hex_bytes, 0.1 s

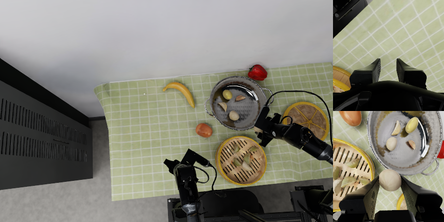R 412 925 172, -8 96 28, 46 -21 86, 46. L 57 928 1, -1 100 8, -85 -6 52, 29. Camera 1058, 0 97 26, 100 0 0

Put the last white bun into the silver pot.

85D88E82D82081A8C28E9800800800800800800B2E
